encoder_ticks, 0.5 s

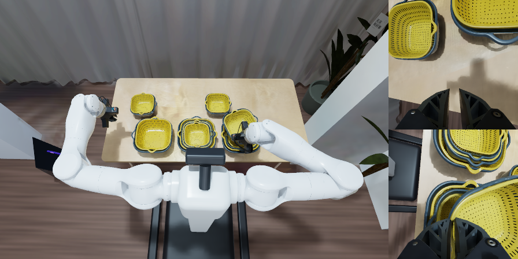R joints -33 -4 27 -141 9 44 59, 304 -193 185, 29 20 -94, 95 8 31, 3. L joints 39 -12 -35 -76 -6 -4 -69, 443 471 149, 28 -19 -94, -96 -7 -27, 12. Camera -193 31 1240, 46 0 -89, 1 -100 0
1669,2000,2355,440,2150,2553,2721,3,2491,1916,1653,1180,1984,2003,1259,12

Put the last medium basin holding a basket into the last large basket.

1720,1791,2317,478,2022,2568,2843,0,2489,1914,1653,1182,1985,2004,1259,12
